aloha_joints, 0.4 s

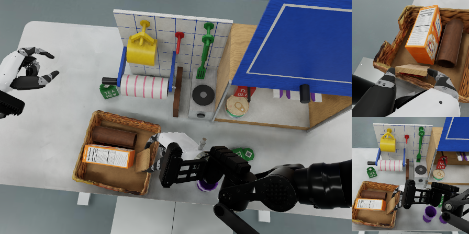R joints 92 -13 -25 110 -28 -34 -16, 284 78 84, -35 70 -62, 94 30 -18, 51, tips -3 132 204, -1 185 210, -19 118 166, -41 124 160, -62 131 156. L joints -17 69 -44 -91 54 22 -12, 469 337 173, 53 -75 -41, 84 39 38, 31, tips 13 118 202, 14 169 216, 27 115 170, 49 119 164, 70 124 158. Camera 176 0 757, 32 3 -95, 13 -99 1
[-0.302, 1.199, -0.775, -1.592, 0.941, 0.391, -0.208, 0.32, 0.013, 0.118, 0.202, 0.014, 0.169, 0.216, 0.027, 0.115, 0.170, 0.049, 0.119, 0.164, 0.070, 0.124, 0.158, 1.598, -0.223, -0.439, 1.913, -0.491, -0.594, -0.271, 0.56, -0.003, 0.132, 0.204, -0.001, 0.185, 0.210, -0.019, 0.118, 0.166, -0.041, 0.124, 0.160, -0.062, 0.131, 0.156]

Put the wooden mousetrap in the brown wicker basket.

[-0.302, 1.199, -0.775, -1.592, 0.941, 0.391, -0.208, 0.36, 0.013, 0.118, 0.202, 0.014, 0.168, 0.216, 0.027, 0.115, 0.170, 0.049, 0.119, 0.164, 0.070, 0.124, 0.158, 1.650, -0.254, -0.386, 1.882, -0.441, -0.502, -0.277, 0.05, -0.003, 0.132, 0.204, -0.001, 0.185, 0.210, -0.019, 0.118, 0.166, -0.041, 0.124, 0.160, -0.062, 0.131, 0.156]
